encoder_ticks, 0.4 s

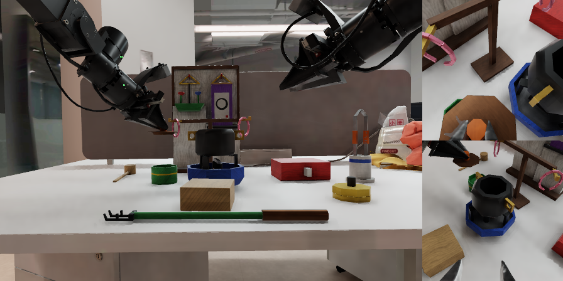R joints 11 83 51 4 -31 -16, 396 -132 192, 63 65 -42, 72 -69 0, 29. L joints -11 119 93 -12 22 20, 546 113 136, 60 -55 -59, -67 -74 0, 14. Camera -32 -14 118, 100 3 -3, 3 -100 -2
2178,2993,2630,2099,1694,1862,29,1924,3405,3101,1914,2303,2276,14

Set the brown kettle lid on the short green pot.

2178,2993,2630,2099,1694,1862,28,1936,3475,3126,1965,2311,2279,0
